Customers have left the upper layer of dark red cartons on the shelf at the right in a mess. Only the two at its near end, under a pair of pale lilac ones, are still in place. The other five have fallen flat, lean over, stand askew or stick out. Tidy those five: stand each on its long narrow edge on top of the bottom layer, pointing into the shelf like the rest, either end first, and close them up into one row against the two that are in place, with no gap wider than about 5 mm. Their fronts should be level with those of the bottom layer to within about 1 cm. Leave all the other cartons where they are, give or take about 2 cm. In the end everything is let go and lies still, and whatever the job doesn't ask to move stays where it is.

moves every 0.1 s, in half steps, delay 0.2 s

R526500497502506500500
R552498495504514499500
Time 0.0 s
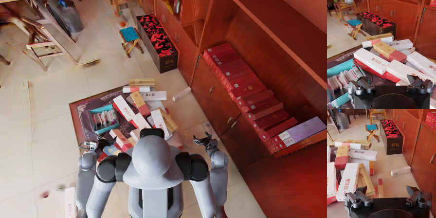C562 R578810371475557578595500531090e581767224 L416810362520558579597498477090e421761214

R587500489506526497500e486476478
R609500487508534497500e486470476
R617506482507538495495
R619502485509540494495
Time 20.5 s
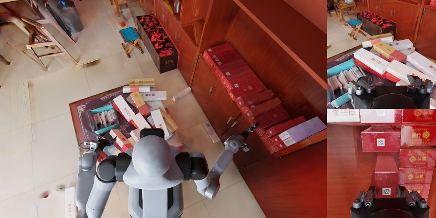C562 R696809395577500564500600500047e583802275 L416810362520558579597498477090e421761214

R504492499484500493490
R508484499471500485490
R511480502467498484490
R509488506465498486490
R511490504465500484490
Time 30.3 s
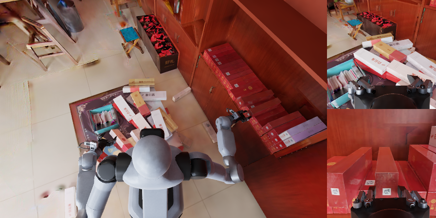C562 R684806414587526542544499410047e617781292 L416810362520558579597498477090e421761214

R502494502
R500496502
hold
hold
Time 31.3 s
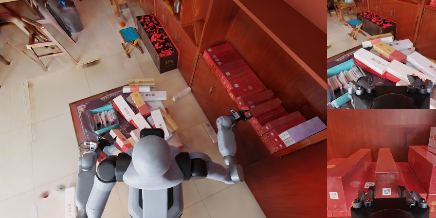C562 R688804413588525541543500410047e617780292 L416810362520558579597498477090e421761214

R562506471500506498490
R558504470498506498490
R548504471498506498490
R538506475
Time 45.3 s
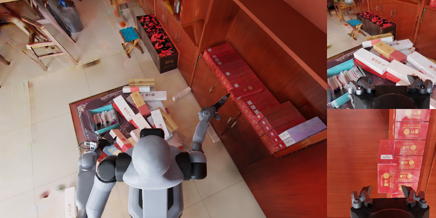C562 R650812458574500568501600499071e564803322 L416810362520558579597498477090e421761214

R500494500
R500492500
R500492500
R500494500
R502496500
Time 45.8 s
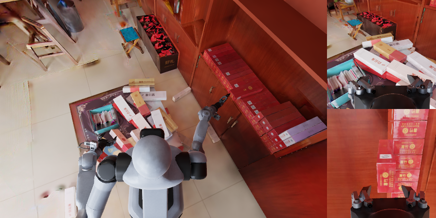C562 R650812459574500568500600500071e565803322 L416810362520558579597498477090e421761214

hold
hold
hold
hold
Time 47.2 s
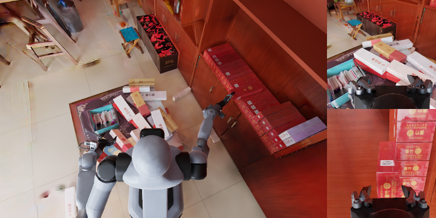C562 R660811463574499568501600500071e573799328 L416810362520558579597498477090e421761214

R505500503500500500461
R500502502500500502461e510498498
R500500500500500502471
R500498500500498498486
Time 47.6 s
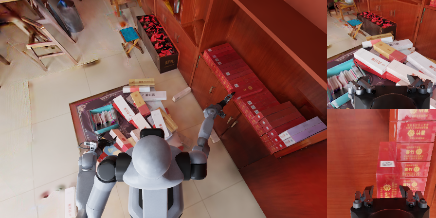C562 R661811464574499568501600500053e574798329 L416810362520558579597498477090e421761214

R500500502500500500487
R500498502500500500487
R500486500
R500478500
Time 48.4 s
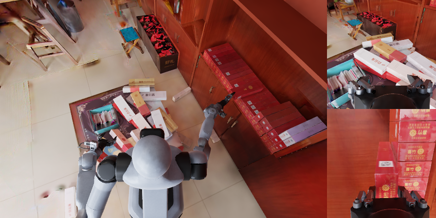C562 R661810464574500568500600500046e575798328 L416810362520558579597498477090e421761214

R500492502
R500492502
R502492500
R500494500
R500496500
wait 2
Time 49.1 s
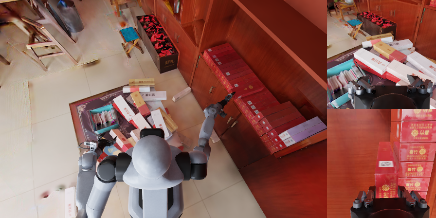C562 R661809464573500568501600500046e576798327 L416810362520558579597498477090e421761214

R512492486485500495490
R521484472469500487490
R531476466469500483490
R527480471469498485490
R527488471467498485490
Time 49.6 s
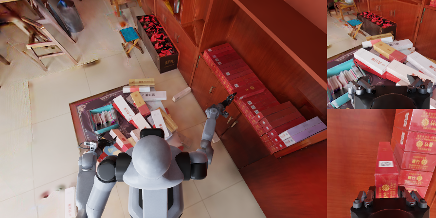C562 R665808460574505567506599485046e581798323 L416810362520558579597498477090e421761214

R531484470467498484490e538492473
R531486470467498484490e535490478
R533490468467500487490
R535490467467500485490
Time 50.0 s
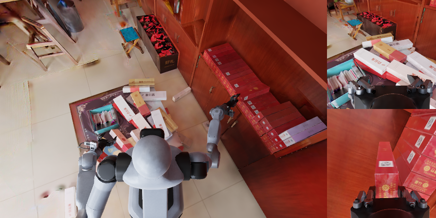C562 R671805454574514566518590461046e591796317 L416810362520558579597498477090e421761214

R531488470467500484490
R531496468465500484490
R531496468467500485490
R533498466467500485490
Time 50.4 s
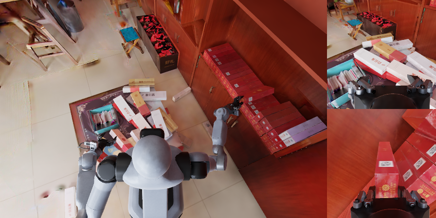C562 R678803447576522562527575440046e600792313 L416810362520558579597498477090e421761214

R533500466465500484490
R535500466465500484490
R533502468467500485490
R535504466467500485490e521482494
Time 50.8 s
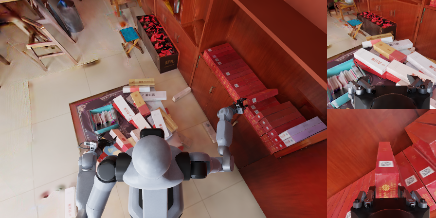C562 R684803441578528556535554424046e609787310 L416810362520558579597498477090e421761214

R535506466467502484490e519482495
R536506463467502484490
R538506463465502484490
R538506461465502484490
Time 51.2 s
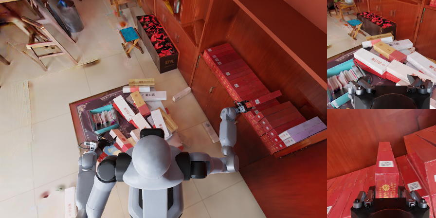C562 R690804435581532549541530414046e614782308 L416810362520558579597498477090e421761214

R536506463467502485490
R524502477480502491490
R518502476491506494490
R516504473493508493490
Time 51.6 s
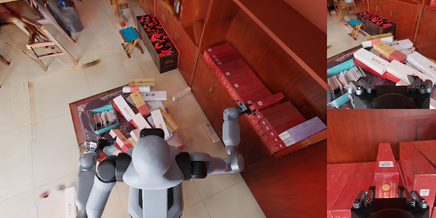C562 R696805429584534542543504410046e619777307 L416810362520558579597498477090e421761214

R519506472493508495490
R515504481495506497490
R513502481495506497490
R511502482497506496490
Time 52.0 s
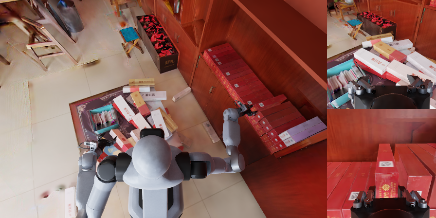C562 R699805425587532538540499408046e619776307 L416810362520558579597498477090e421761214

R511502482498506498490e492510499
R511504480498506498490e492510499
R507506483
R508506486
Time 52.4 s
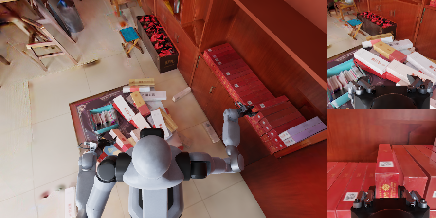C562 R700805423588531535538496408046e619777307 L416810362520558579597498477090e421761214

R506506489
R506508491505504503490
R506510491506504509490
R505510491503502508514
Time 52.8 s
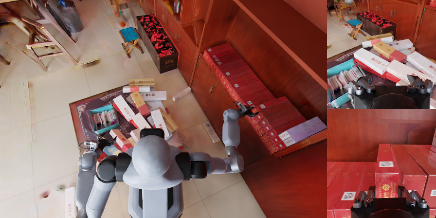C562 R700806422588531535537496407046e618777307 L416810362520558579597498477090e421761214

R504510489501502504507
R504510489
R505508491
R503508491
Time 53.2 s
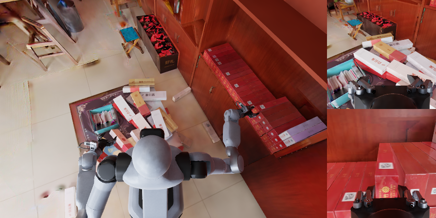C562 R700806422587533535537500407053e618778306 L416810362520558579597498477090e421761214

R503508491
R503508491
R503506493
R501506496
R502504498
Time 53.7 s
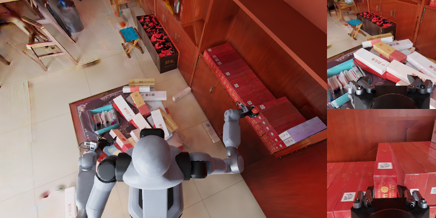C562 R701806422588533535537500407052e618778306 L416810362520558579597498477090e421761214

R502504498
hold
hold
hold
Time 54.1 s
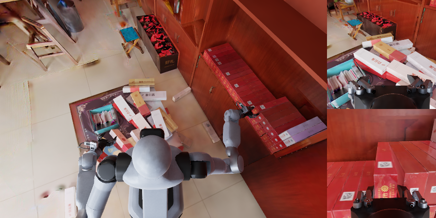C562 R701807421588534534537500407052e618778306 L416810362520558579597498477090e421761214

R480500491
R463500484
R447500485
R441496488
R442498518502510500476
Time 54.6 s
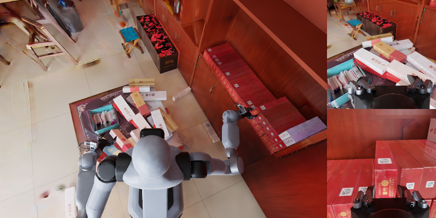C562 R697808418588534533535499406052e617779305 L416810362520558579597498477090e421761214

R445502546502524500476
R463506569502530502461
R488506569500532502473e419502654
R529500552500526500479e443482624
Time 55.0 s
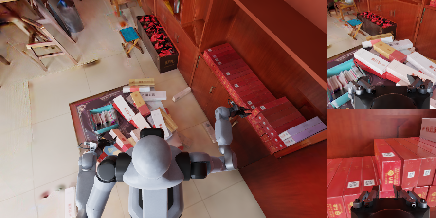C562 R687809421592534522523499403027e610783314 L416810362520558579597498477090e421761214

R555504537500516502493
R573500522500514500500
R567498523500512500500
R558500520500510500500
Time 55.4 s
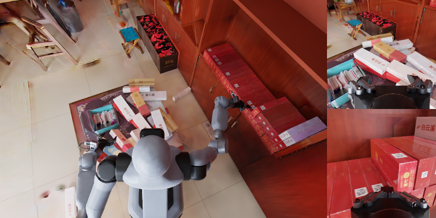C562 R694809430594534506506500400000e600779338 L416810362520558579597498477090e421761214

R551498513500508500500
R541500511500506500500
R522498508
R513500496
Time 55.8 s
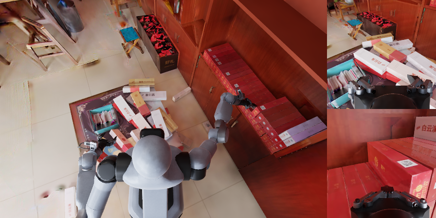C562 R705809433594534499499500400000e599768351 L416810362520558579597498477090e421761214

R513498492
R516494489
R511492494
R508494497e501504496
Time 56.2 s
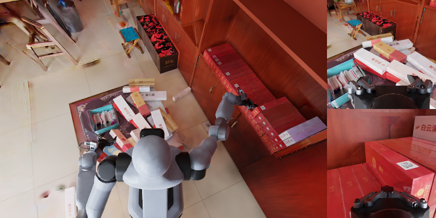C562 R708810432594534498498499400000e599765354 L416810362520558579597498477090e421761214

R505494495e501506494
R503496495
R507494493e506504491
R508494490
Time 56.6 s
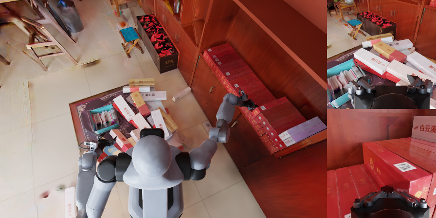C562 R710810430594534498498500400000e600767351 L416810362520558579597498477090e421761214

R507494495
R506494497
R506494497
R506494497
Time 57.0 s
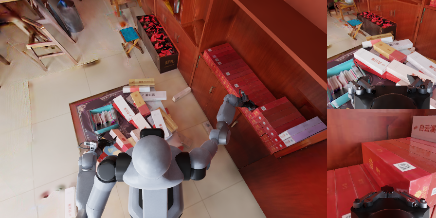C562 R710810429594534499499500400000e601769349 L416810362520558579597498477090e421761214

R506494497
R506494499
R504494499e501492506
R504494499
R504494499
R504496499
R502496500
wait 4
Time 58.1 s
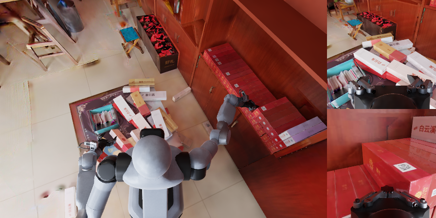C562 R711809429594534499499500400000e601769349 L416810362520558579597498477090e421761214

R496498511
R490496522
R443490502
R397488478e491586426
R377482473500494502514
R378474475502492502507
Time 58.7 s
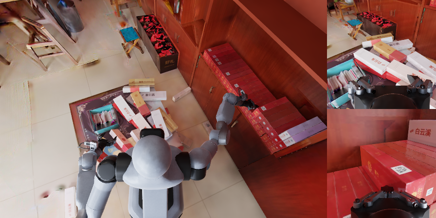C562 R705806427594533496496499400000e600771346 L416810362520558579597498477090e421761214

R391466479505472503534
R402464477503456506530e497572367
R426454470503450504540e504554359
R435458477503446506540
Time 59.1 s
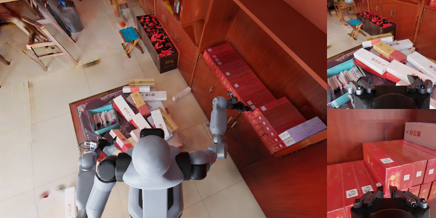C562 R683801419594535507508498400023e600786326 L416810362520558579597498477090e421761214

R456466479503460504540
R469476487502474502533
R479496498500486502519
R490502500500494502508
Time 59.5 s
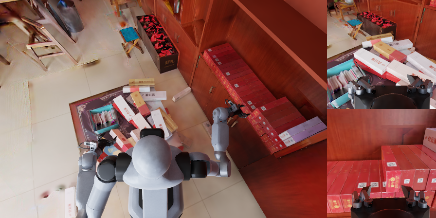C562 R673793415586536535538499408076e604792302 L416810362520558579597498477090e421761214

R490508504
R492508503
R492508503
R492508503
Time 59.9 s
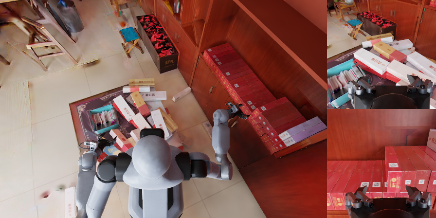C562 R672792414585536539542500409089e605791298 L416810362520558579597498477090e421761214

R494508503
R496504501
hold
hold
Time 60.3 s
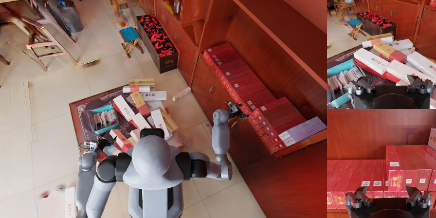C562 R672792414584537539542500409089e605791298 L416810362520558579597498477090e421761214

hold
hold
hold
hold
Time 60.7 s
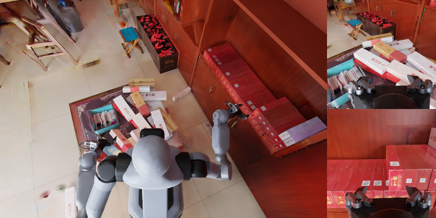C562 R671792414584537539542500409089e605791298 L416810362520558579597498477090e421761214

hold
hold
hold
hold
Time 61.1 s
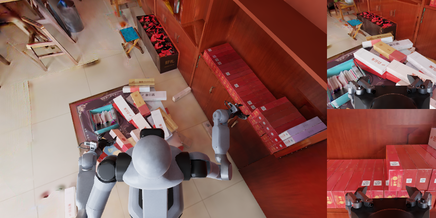C562 R671792414584537539542500409089e605791298 L416810362520558579597498477090e421761214

hold
hold
hold
hold
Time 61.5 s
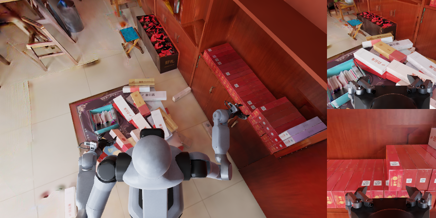C562 R671792414584537539542500409089e605791298 L416810362520558579597498477090e421761214

done
